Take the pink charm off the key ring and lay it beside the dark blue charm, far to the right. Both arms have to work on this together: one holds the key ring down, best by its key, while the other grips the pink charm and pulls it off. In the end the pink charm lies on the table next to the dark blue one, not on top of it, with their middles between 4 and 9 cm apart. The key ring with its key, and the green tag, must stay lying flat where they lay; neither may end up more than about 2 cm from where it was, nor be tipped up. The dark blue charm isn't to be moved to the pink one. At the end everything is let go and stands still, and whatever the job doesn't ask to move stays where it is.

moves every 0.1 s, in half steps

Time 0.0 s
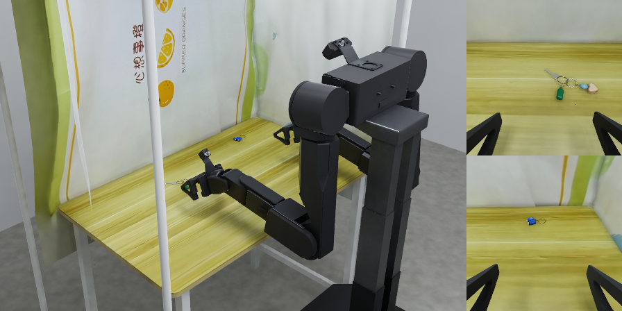C529 R544745747431533564569503572099e638745671 L466750665432538563568499574099e545745575

R475498483499488493466 L490502513493506496460
R452500468497476486466 L480502525487512490460
R454490475502478490480 L473490526493510496460
R459488484504484493500 L469486525494508500460
R454502472500482489500 L477506528489510494460
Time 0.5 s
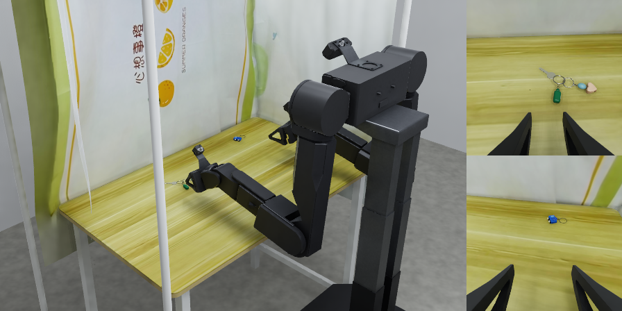C529 R534744739425540552556500583065e635745676 L463752669440549564573499569024e538744578

R438500462500478489500 L468506533489510494468
R458500480502486493500 L473494526496506499487
R458506477500486492500 L477498522493506498500
R450512468497482486500 L480510525489510494500
R434506464499478487500 L468504531489510494500
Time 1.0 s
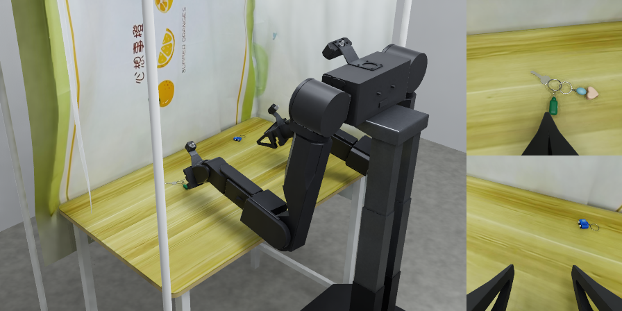C529 R521744731421548538541495591065e629744682 L459754676448558563578500563000e528743583

R454498478500486494500 L470498521493506498500
R454508472497486494500 L479502518494506497500
R445516461496482490500 L483512520490510493500
R431514455496478487500 L474506525489510494500
R447502471497486494500 L473496515493506498500
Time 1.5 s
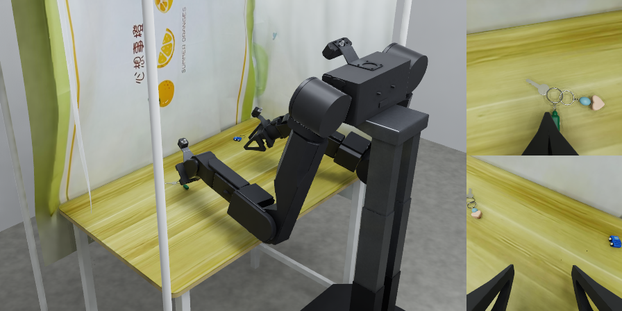C529 R509745723420554526526492596065e619743688 L455755682456565562582501557000e519740588

R449506471496486493500 L480502514493506496500
R445518461496480487500 L483512514489510491500
R431516455496476487500 L477506519489510494500
R431510458496476490500 L472500514487508496500
R434516458496476487500 L480506511486510491500
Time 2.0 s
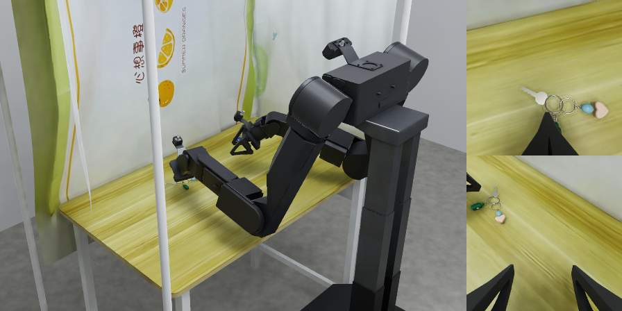C529 R496747714422562511507491599065e607740695 L453758685467574558587500550000e512737593

R445522464495478486500e447476535 L481508510489510494500
R443520461495476486500e443470539 L482500504496504499500
R443524464500472483500 L487500498
R455522474497480486500 L492498497
R452522468495478486500 L493496498
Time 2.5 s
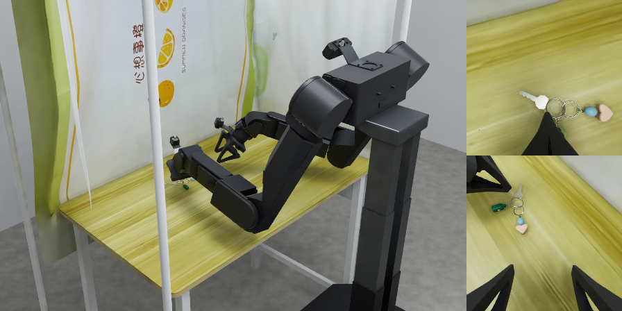C529 R483751706429570493484493598065e593732703 L451759687470577557588499547000e508735594

R450526460495472483500 L493496498
R459520475497482486500 L493496498
R465514478497484489500e452460525 L493496498
R471520476496480487500e454458528 L494496500
R473530484500482486500 L499496501
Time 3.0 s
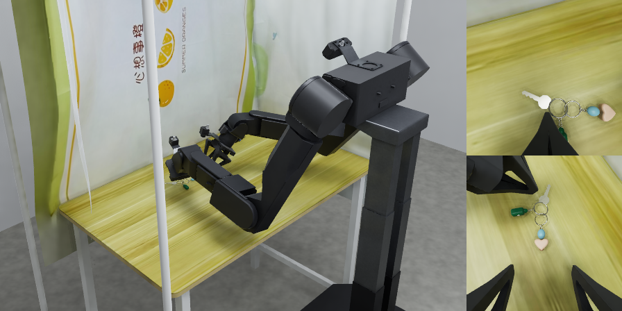C529 R474755699440577480464497593065e581724708 L450759686470577556588500547000e508735594

R477516491497490491500
R482512484497494494500
R482512481
R483510483
R483506483e483484505
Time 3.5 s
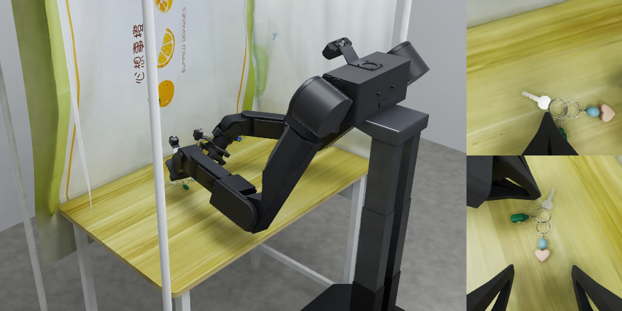C529 R471757697443579476461500592065e576720709 L450759686470577557588500547000e508735594

R485506487e484482510
R487506493
R490508498
R494508497
R494502491
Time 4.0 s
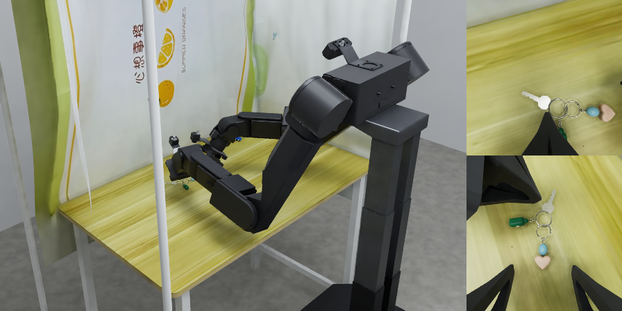C529 R469758696444579477461499592065e573717710 L450759686470577557588500547000e508735594

R494498491
R494498491
R494498491
R494498491
R494498494
hold
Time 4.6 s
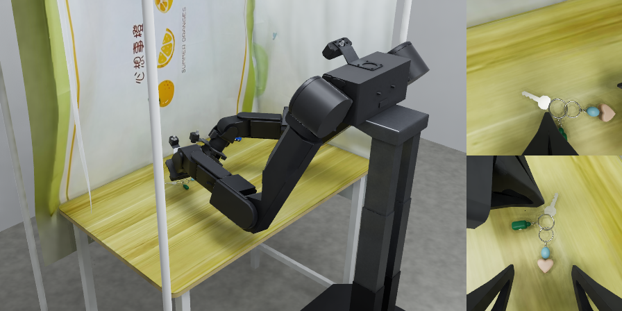C529 R468758695443579476461500592065e572717710 L450759686470577557588500547000e507735594

hold
hold
hold
R494510497 L491506508
R490518498 L487510515
R493520498 L486508517
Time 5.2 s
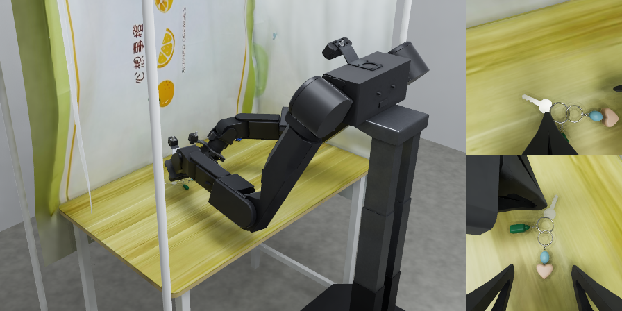C529 R466760694443578475461500592065e571716709 L449760688470577557588499547000e507734595

R497518503 L490508515
R499516501 L493510515
R499516501501502499500 L493512513
R499514499 L494510511
R501514499e496488510 L496510510
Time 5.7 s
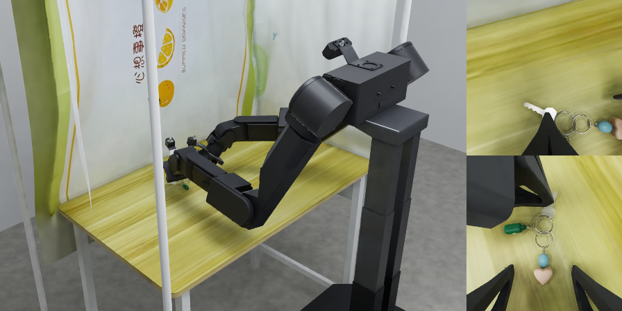C529 R465763694442578476462500592065e570715709 L447762689470577557588499548000e505733597

R501516501e496486513 L498512510
R506512509 L500508508
R508510517 L501502510
R507506516 L501498510
R507506516 L501496510
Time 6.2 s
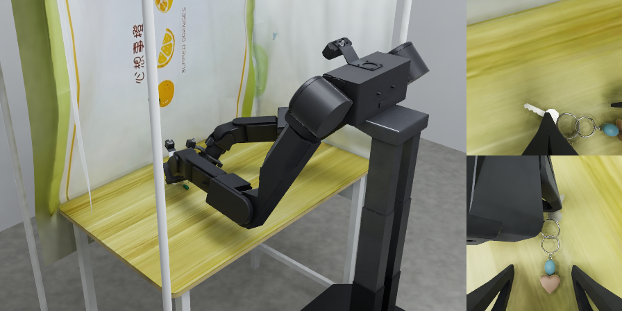C529 R465764692443578475460500592065e568714709 L447763689470577556588499548000e505733597

R507506516 L503498509
R505504514 L501500504
R507506513
R505504511
R504504507
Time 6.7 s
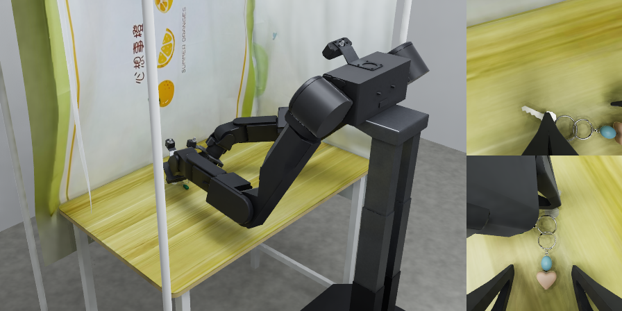C529 R465764694443578476461500592065e569714710 L447763690470577557588499547000e505733598

hold
hold
hold
R501500504500500500460 L507516493497500497500
R503500509500500500460 L516534487
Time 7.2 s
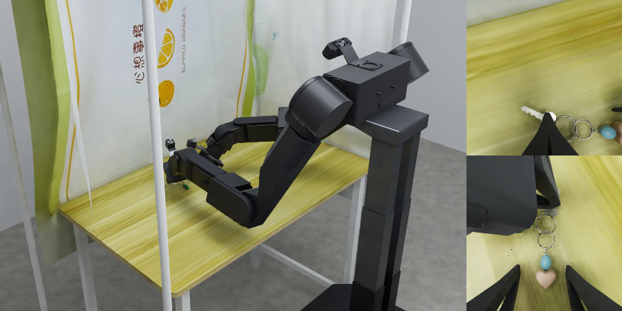C529 R466764694443579476461500592041e569714710 L447763690470577557588499547000e505733598

R503502509500502500460 L521546482496500496500
R501500507500502500480 L527556476493500493500
R501500501500500500490 L532566472492500491500
R501500501500500500491 L536572468490500490500
R501500501500500500491e500492508 L534570467489500489500
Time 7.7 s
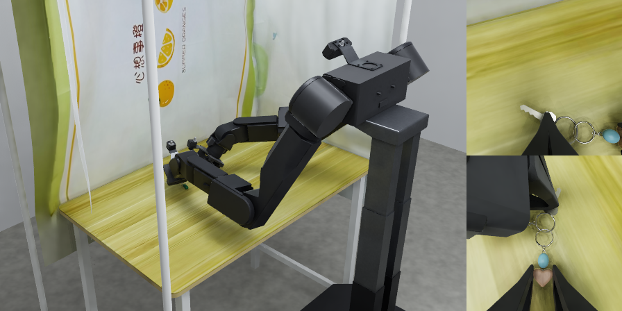C529 R466765695443579476462500592021e570714711 L447765691469575558588499547000e506734597

Re500492508 L534570467489500489500
R508498506 L534570467489500489500
R513496507 L534570467487500487500
R522494512 L534570467487500487500
R525490506 L533570465486500488500
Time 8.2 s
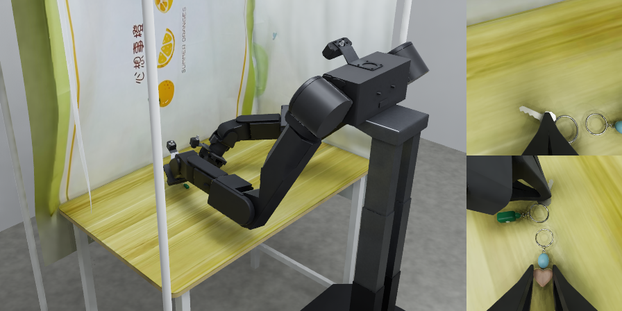C529 R468764698444580478461498592021e571713713 L447765691469575559588499547000e506734597

R517492492 L533570465486500488500
R510488487 L533570465487500487500
R507482490 L533570465487500487500
R509482494 L533570465486500488500
R510486496e514498514 L533570465486500488500
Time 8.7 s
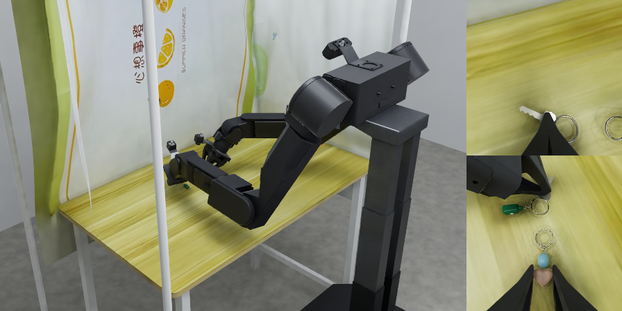C529 R472761699443579478462499593021e576715715 L448765691469575559588499547000e506734597

R511488492e514498514 L533570465487500487500
R513490493 L533570465487500487500
R507486490 L533570465486500488500
R503490486 L533570465486500488500
R502496487 L533570465487500487500
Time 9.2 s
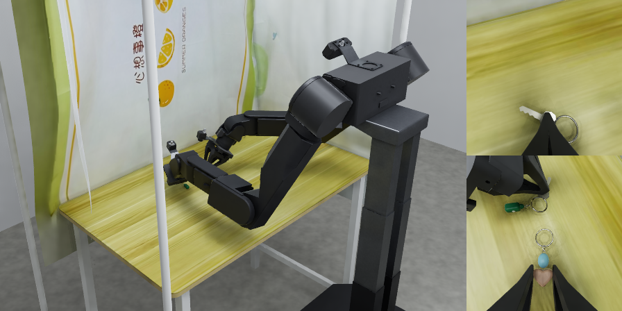C529 R474759700443579478462498592021e578715717 L448765691469575559588499547000e506734597

R502502487 L533570465487500487500
R502502487 L533570465486500488500
R502502487 L533570465486500488500
R502502487 L533570465487500487500
R502502490 L533570465487500487500
R502502493 L532570467486500488500
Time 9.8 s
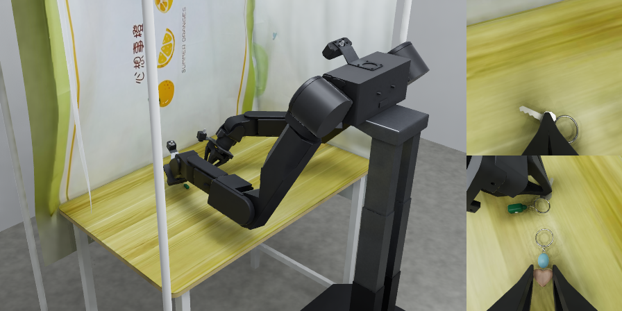C529 R474759699443579477462499592021e578715717 L448765691469575559588499547000e506734597

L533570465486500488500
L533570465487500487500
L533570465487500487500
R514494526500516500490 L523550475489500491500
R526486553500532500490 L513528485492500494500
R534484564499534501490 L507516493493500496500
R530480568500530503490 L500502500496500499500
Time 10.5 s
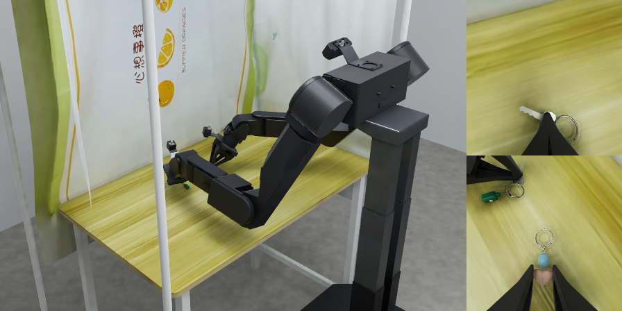C529 R479759709441580488481500598021e586719718 L448765691470576558588499547000e505733598

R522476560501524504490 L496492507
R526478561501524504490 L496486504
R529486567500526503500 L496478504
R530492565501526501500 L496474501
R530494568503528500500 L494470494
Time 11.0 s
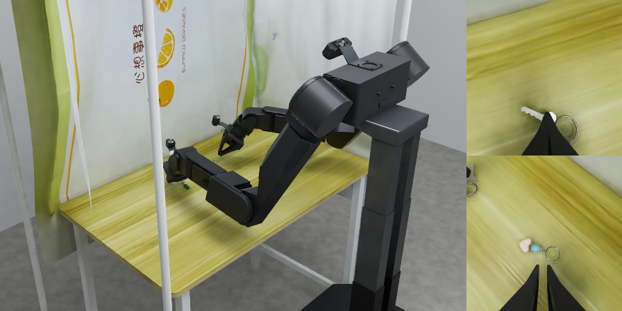C529 R486756724439579502504500600009e594722720 L447763691471579555588500547000e504733599

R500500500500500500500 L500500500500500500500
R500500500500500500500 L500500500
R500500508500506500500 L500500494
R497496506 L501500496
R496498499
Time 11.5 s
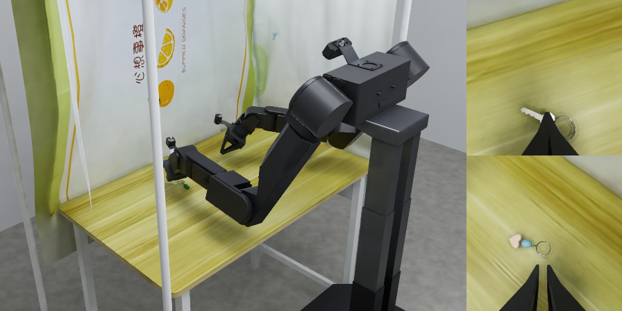C529 R488756726439579504506500600009e596723719 L447762691471578555588500547000e504732599

R496498501
R520490500501516504500 L511482506499514499540
R545482501504530507500 L522466514499528499540
R562478484504528510500 L524458530500528503540
R569474488505526511500 L525462534501526504537
R554468501505520511500 L533476534501522501524
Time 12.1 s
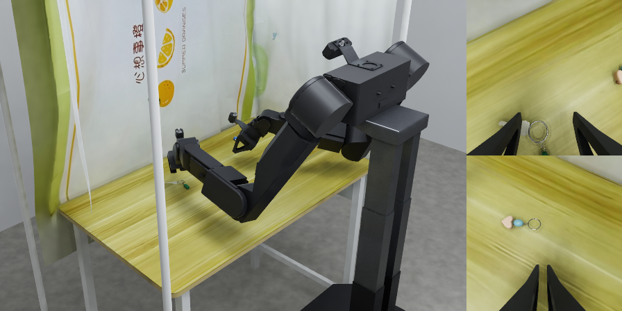C529 R499754725438576520528498596009e606731713 L455757697484579559596499528055e501730601

R555472499504518510500 L536490532499520501511
R562474504506524509500 L546494542501526501500
R558482499504520507500 L543494542503522500500
R559488495504522507500 L542502537500522497500
R565482504506528509500 L543510536499528499500
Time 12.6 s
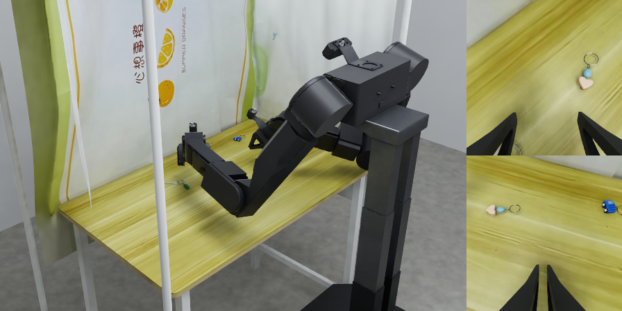C529 R515750725440571537550497587009e618737705 L466756706496579561600501505066e499728606

R550486496501518507500 L532508530499520499500
R551490498504522507500 L532506530499520499500
R559488507508530509500 L535510530500526497500
R540492492501518507500 L525508523500518497500
R533498491500516506500 L518506519499516499500
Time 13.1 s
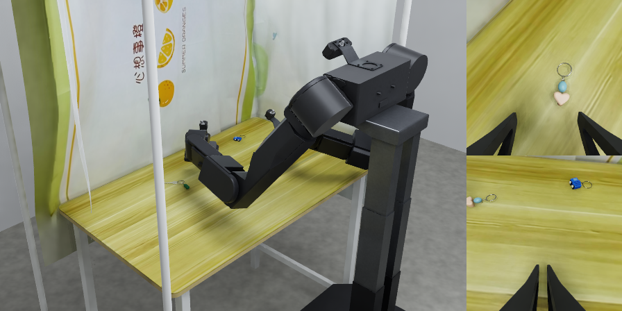C529 R529750725446567550566497575009e628741695 L473757712508579560599501485066e496724611

R530488502504520507500 L520508514499520499500
R526486495501518510500 L515508516499518499500
R517496489498512507500e505512459 L510504513499512499500
R513494493500512506500 L508506509
R513490499501514507500 L508506509
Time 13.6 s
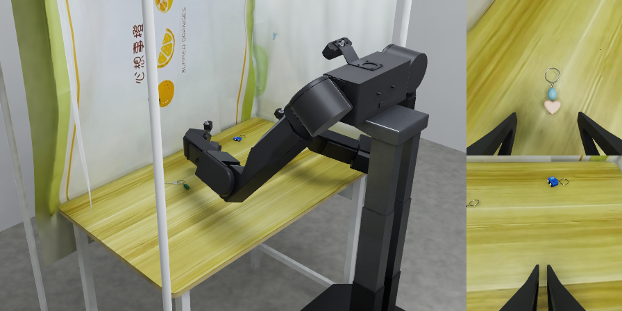C529 R536749726450564559575498566009e631743689 L476759715515580558597500474066e493721615

R510494496503512506500 L510504507
R510496496501510504500 L510502507
R509496494499510504500 L510502507
R510492499500510506500 L510504507
R507494496500510506500 L510504507
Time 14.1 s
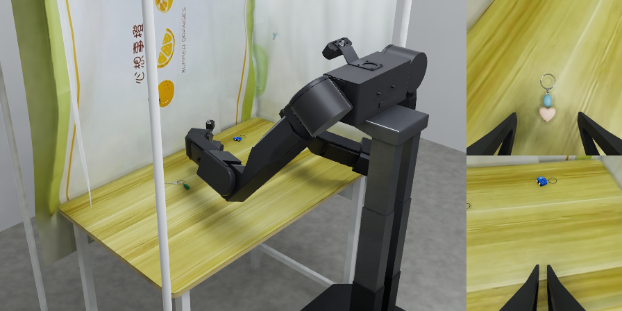C529 R540749726454562564581499559009e632744684 L478759716516579559597499474066e494722616

R503496497501506504500 L506504503
R496496496 L503504500
R496496499 L500504500
R496496499 L500504500
R496494499 L500504500
R496496499
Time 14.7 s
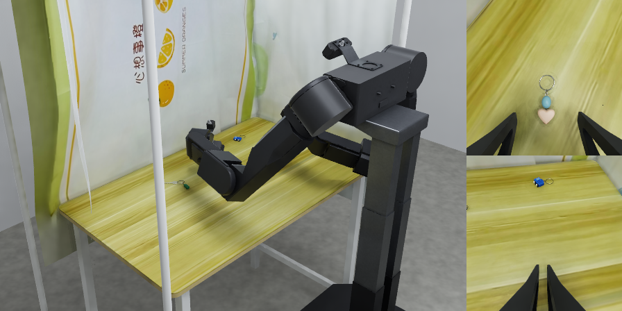C529 R540749725455561565582499558009e632744683 L479759717516579559597499474066e494722616

R496496499
R496498499
hold
hold
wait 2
L500508503
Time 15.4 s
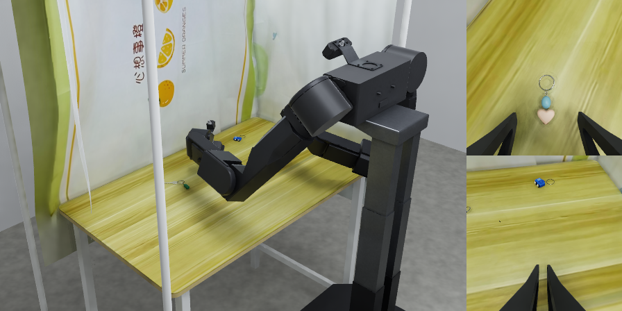C529 R540748725454561565582500558009e631744682 L479759717516579559597500474066e494722616

L500514503
L503518503499502499500
L500516503
L497514503
L499514501500504500500
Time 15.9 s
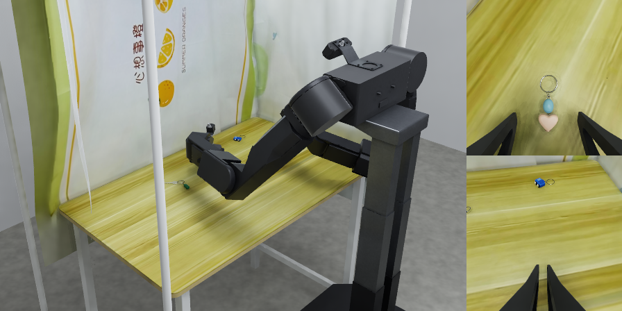C529 R540748725454561565582500558009e631744682 L479763718517579559596499473066e494721617

L501514499
L499508499
hold
hold
hold
hold
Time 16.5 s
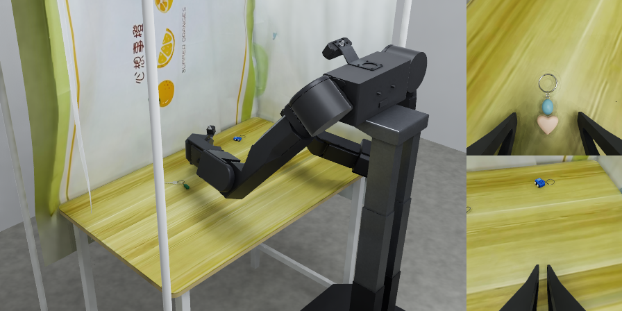C529 R540748725454561565582500557009e631744682 L479765718518579558596499472066e493720618

L500500500500500500460
L500500500500500500460
L500500500500500500460
L500500500500500500480
L500502500500500500491
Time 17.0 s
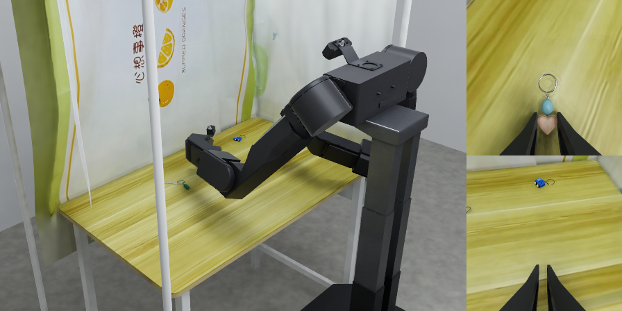C529 R540748725454561565582500557009e631744682 L479765718518579558596499472021e493720618

L500502500500500500491
L500500500500500500491
hold
L500492500
L500484500
L501474504
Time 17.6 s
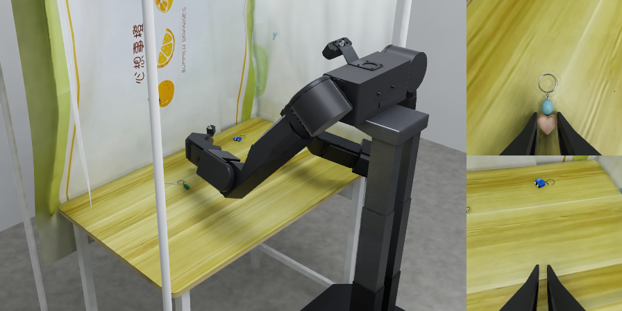C529 R540748725454561565582500557009e631744682 L479764717517581556596499472021e493720618

L503468506
L503470509
L501478510506500500490
L500486506
L499486504
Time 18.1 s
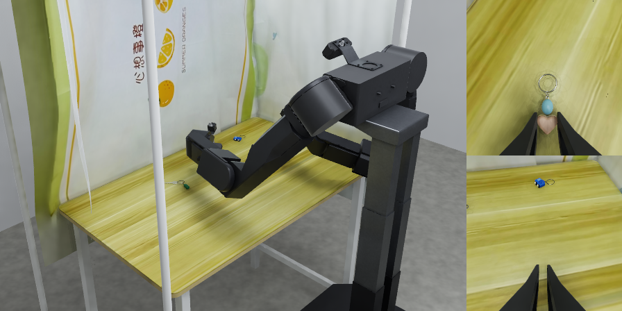C529 R540748725454561565582500557009e631744682 L479762718517581556596499471021e493720618

L499488504
L498486507
L499490504
L500492503
L500496503
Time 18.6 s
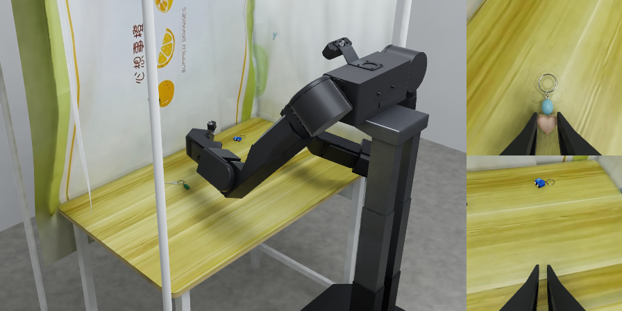C529 R540748725454561565582500557009e631744682 L479761718517580557596500471021e493720618

hold
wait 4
L517496523
L535492544
L553490563
L551498562
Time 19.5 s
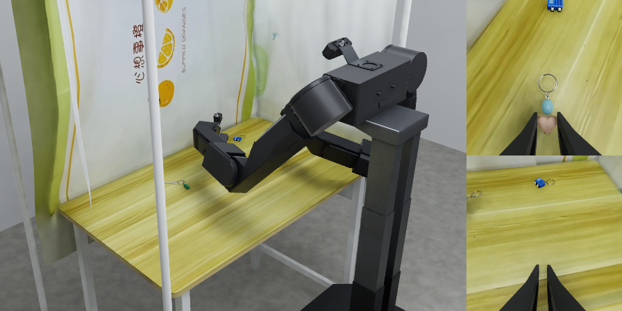C529 R540748725454561565582500557009e631744682 L486756729518578560596500472021e497719626

L545510549
L545514546
L546516550
L543514544
L543518544
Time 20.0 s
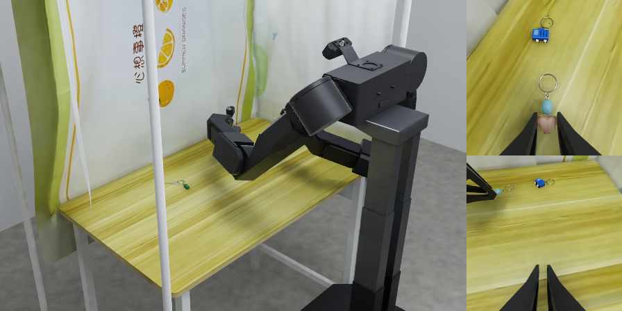C529 R540748725454561565582500557009e631744682 L497756742518578560596500472021e502716637

L538524542
L532524530
L525524523
L517528517e497474525
L515528513e495474524
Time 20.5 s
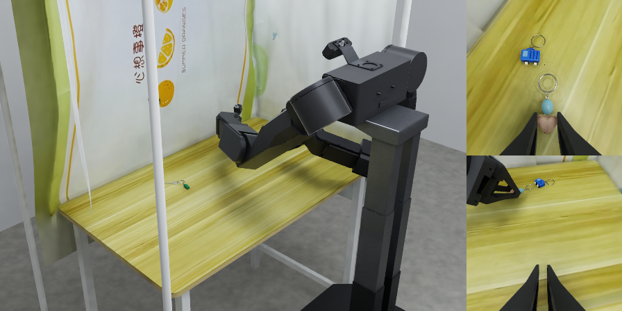C529 R540748725454561565582500557009e631744682 L503758751518578560596499472021e504711646

L513526507494502503490
L507520502
L504522499
L503522500
L504526501
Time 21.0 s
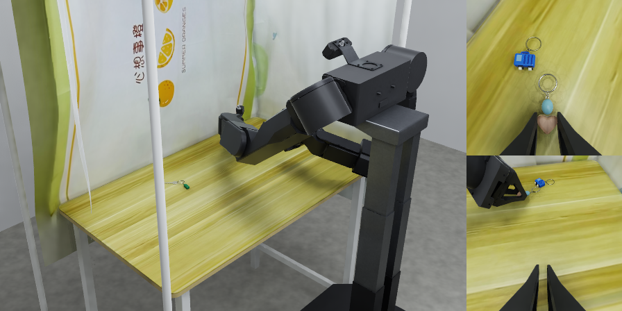C529 R540748725454561565582500557009e631744682 L505761753519578560596498472021e504708649

L507526502
L506526500
L501522499e497484511
L497518494e494486506
L496512493496502504490
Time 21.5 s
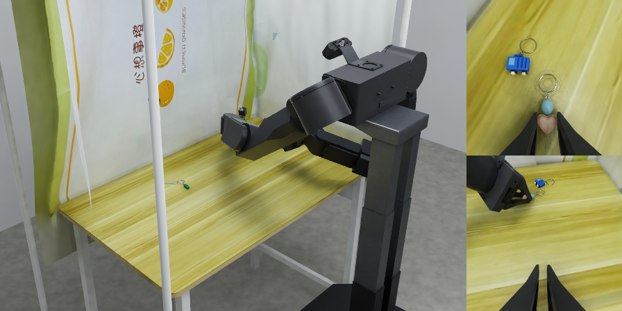C529 R540748725454561565582500557009e631744682 L507763755518579559596499472021e505706652

L493512490
L494512491
L496512493
L496510493
L494508494
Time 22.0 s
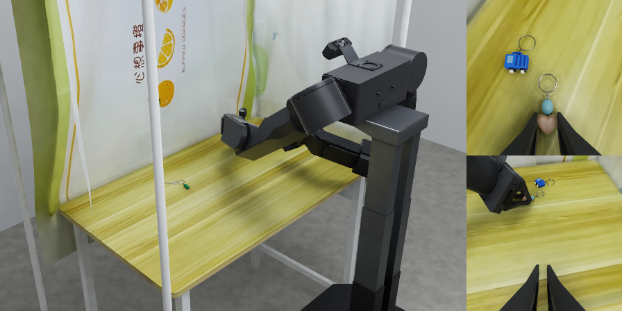C529 R540748725454561565582500557009e631744682 L507764754518579558596500471021e505706652

L496506496
L496504496
L497502497
hold
hold
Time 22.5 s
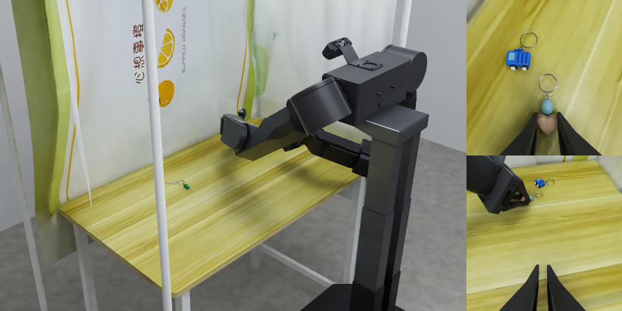C529 R540748725454561565582500557009e631744682 L507764754518580558596500471021e505706652

hold
L501500501500500500519
L500500500500500500519
L499474493500500500514
L497450486
